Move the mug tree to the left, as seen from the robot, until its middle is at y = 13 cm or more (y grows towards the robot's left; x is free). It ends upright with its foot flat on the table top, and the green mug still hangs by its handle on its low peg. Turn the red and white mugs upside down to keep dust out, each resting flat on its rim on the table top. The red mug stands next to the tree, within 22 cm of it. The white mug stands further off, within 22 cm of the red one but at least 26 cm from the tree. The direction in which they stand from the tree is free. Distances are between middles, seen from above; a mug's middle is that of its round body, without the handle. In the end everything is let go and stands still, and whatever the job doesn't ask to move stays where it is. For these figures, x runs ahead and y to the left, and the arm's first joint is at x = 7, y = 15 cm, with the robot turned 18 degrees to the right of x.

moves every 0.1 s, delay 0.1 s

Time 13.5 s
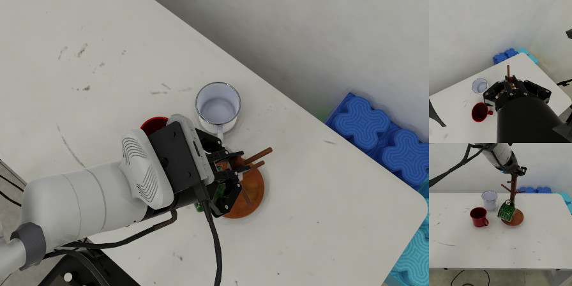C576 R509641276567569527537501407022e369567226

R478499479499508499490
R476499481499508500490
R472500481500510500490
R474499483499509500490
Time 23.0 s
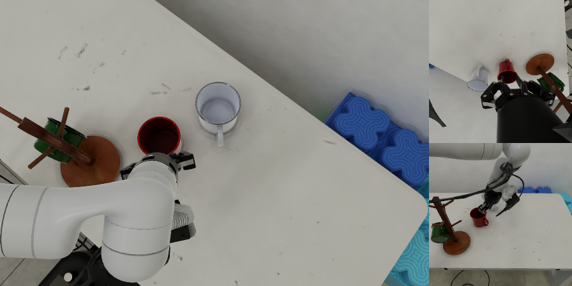C576 R470686288491592539402500478046e401579255

R500505503502501500500
R500505503502501500500
R499503502
R500501503
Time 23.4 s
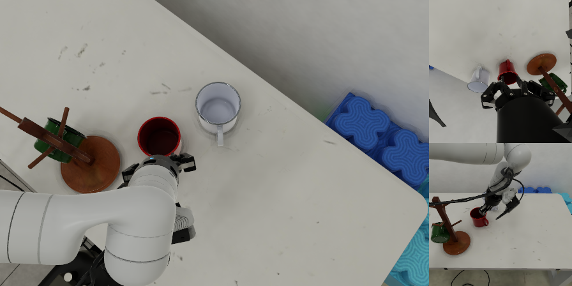C576 R470688288491591541402500480046e402579254

R500499503
R499499503e500500495
R499499502e500500495
R500499503
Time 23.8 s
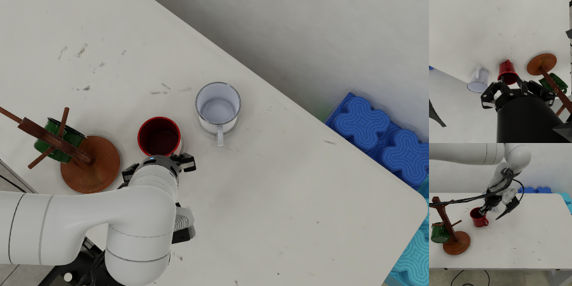C576 R470688288491591541402500480046e402579253

R500499502
R500499502
R500499502
R500499502
R500499502
R500499502
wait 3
R500511495501501500500
R501523490
R499530486
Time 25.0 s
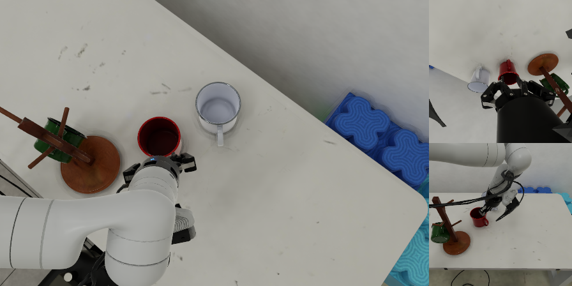C576 R470690288492590542402501480046e403579252

R499530486
R499529491
R498529496
R497526502
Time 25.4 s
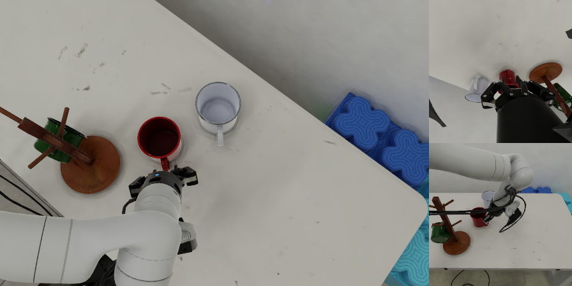C576 R470702284492590542402501480046e406582249

R497523505
R497519507
R497517506e506505511
R497514506500501501485e505504511
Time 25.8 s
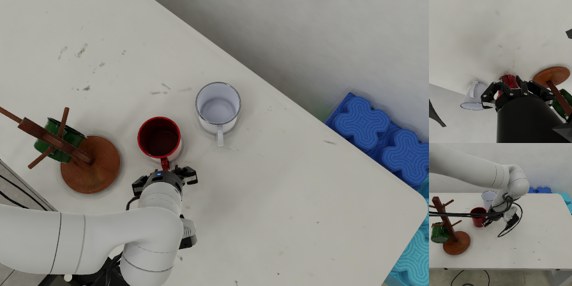C576 R470711287492590543402501480046e409584251

R498513504499501501485
R499508502499500500460
R499503500500500500467
R499500500500500500481
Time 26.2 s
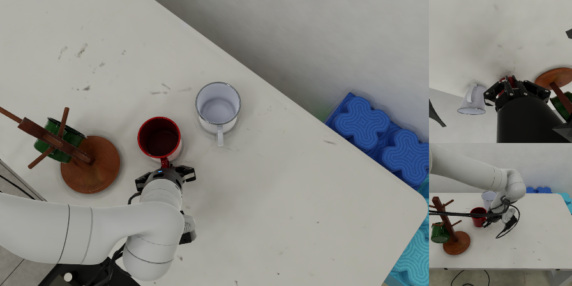C576 R469714288492590542402500481017e410585253

R499500500500500500487
R499489499496500499487
R500479498492500498487
R501473498486499496490
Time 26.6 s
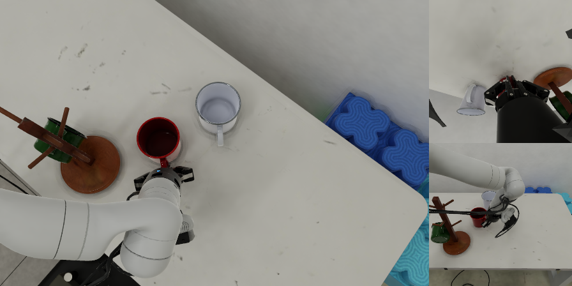C576 R468712287492592538402499482014e408584257

R501473497482499496490
R501477499480498495490
R501481499480498495490
R500483499480499495490
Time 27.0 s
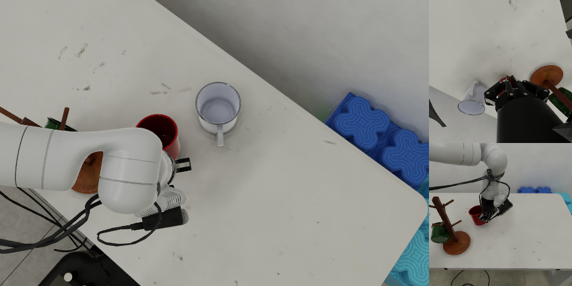C576 R468703285497599514402499481014e398582277

R501483500480499495490
R501485502480498495490
R500486502480498496490
R500487502480499496490
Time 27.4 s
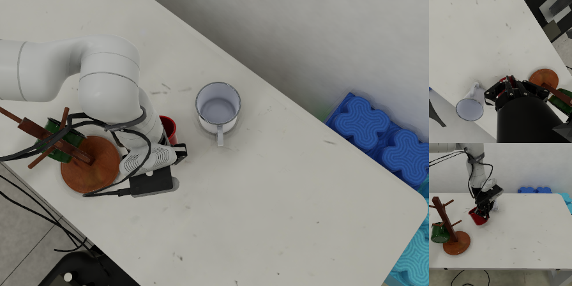C576 R468696285502599485402499481014e388587298

R501487503480499495490
R501489505480498495490
R500490505480498495490
R500492506480499496490
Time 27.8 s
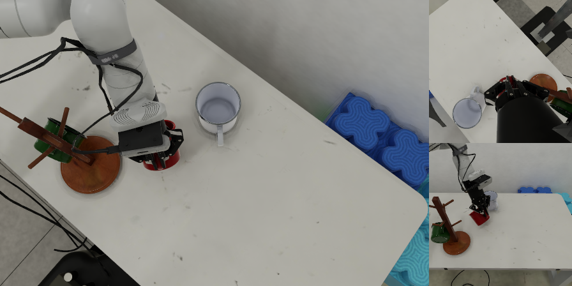C576 R468692286508590458402500480014e382597315

R500492506480499496490
R501495507480499495490
R500496508479499495490
R500498508479498496490
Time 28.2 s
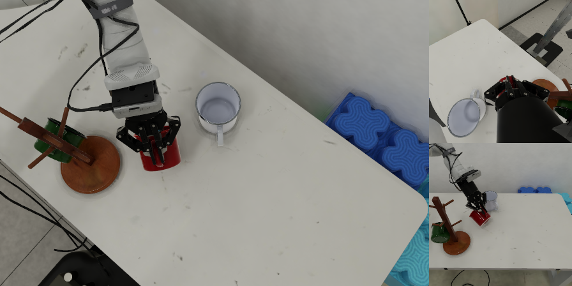C576 R468688288514574434402500480014e379612329

R501501509480498496490
R500504508484499497490
R500507506489499498490
R501506503492500498490
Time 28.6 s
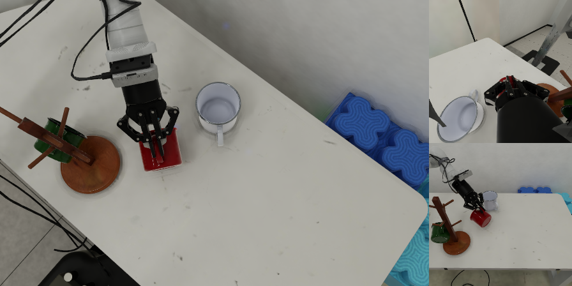C576 R468689291518555418402500479014e379627338

R501503502494500499490
R501503501496499499490
R501502500
R500502499
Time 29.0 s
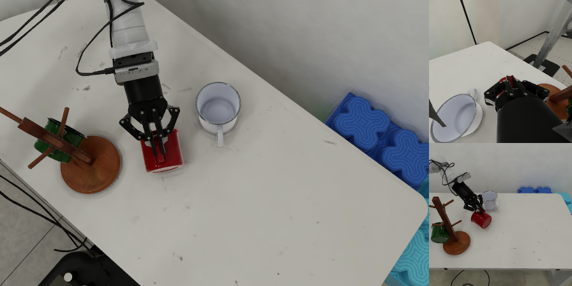C576 R468692292519549415402500478014e380633340

R500502499
R500501499
hold
R501498499
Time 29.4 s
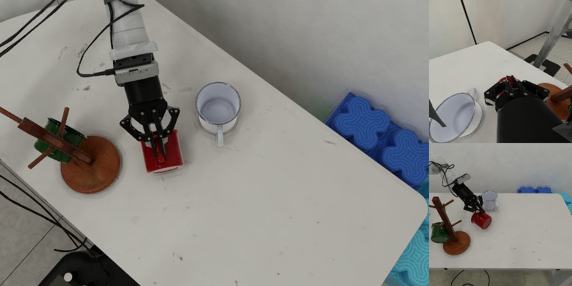C576 R468693292519549415402500478014e379634340

R501498499
R500498499
R500498499
R501498499
R501498499
R500498499
R500498499
R501498499
R501498499
R500498499
R500498499
R501498499
R501498499
R500498499
R500498499
R501498499
R501498499
R500498499
R500498499
R501498499
R501498500
R500498500
R500498499
R501498499
R501497499500500500514
R500497499500500500510
R501498498507500501507
R501500496515500503500
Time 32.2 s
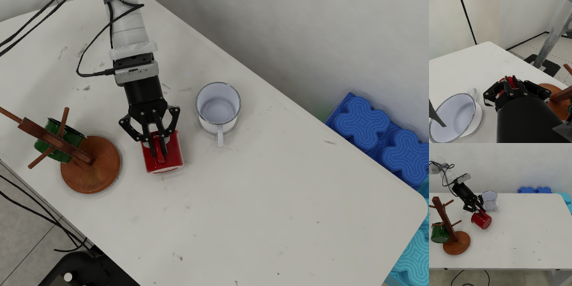C576 R468693292519550416403500478023e379632339

R501496495518501504500
R501496495519501504500
R501499497519501504500
R500498497519501504500
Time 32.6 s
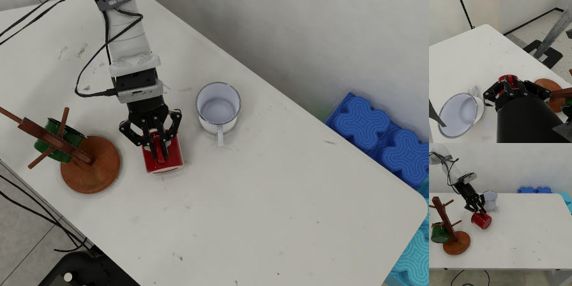C576 R468694291515574434403499478023e379616331

R500499497519501504500
R500498497519501503500
R500498499519501504500
R499498501519501504500
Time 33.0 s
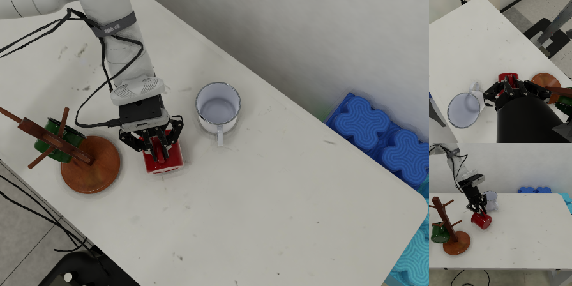C576 R468695291510588453403499478023e381602321

R499498503519501504500
R499498504519501504500
R499498504519501504500
R499498503519501504500
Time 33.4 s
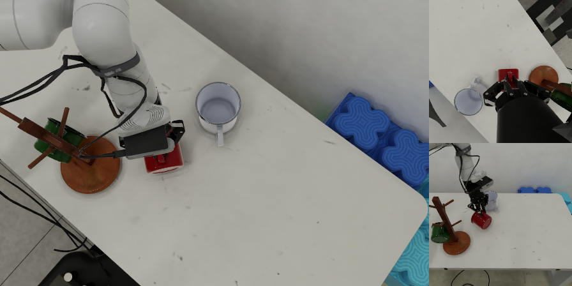C576 R468694293504598479402500478023e386590306

R498499504519500504500
R498499504519500505500
R498499504519501505500
R499499504519501505500
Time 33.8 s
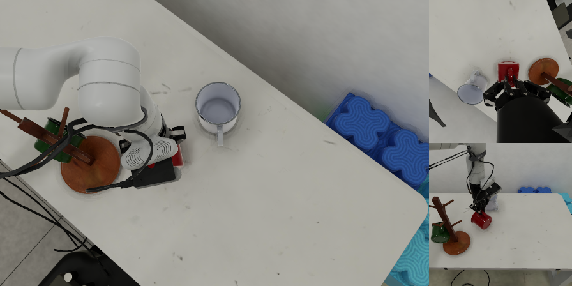C576 R467694296498600507403500477023e391582288

R498499504519501505500
R499499505519501504500
R498499504519501504500
R498499504519500505500
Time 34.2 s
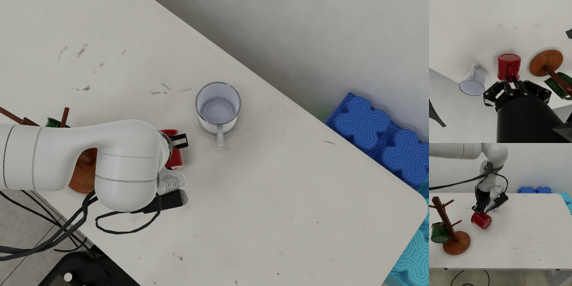C576 R467694299493594534403500478023e399580268

R498499504519500505494
R499500503519501505494
R499500501511501503479
R499500499503501501482
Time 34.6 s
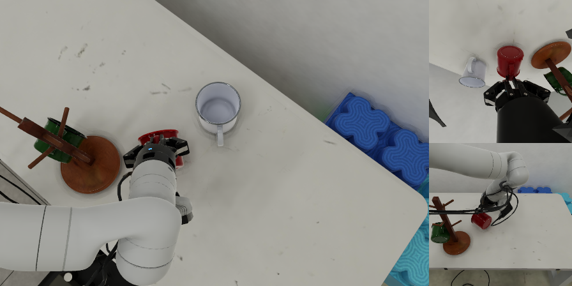C576 R466693300488582556402500478016e406581250

R499492502496500499487
R500484502491500498486
R502483504486499496487
R502488504483499495490
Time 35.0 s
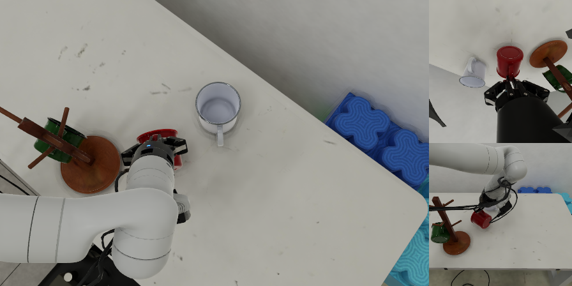C576 R466690300488586550402499479014e403580254

R502495504482499495490
R502499503481499495490
R501501502481499495490
R501502502481499495490
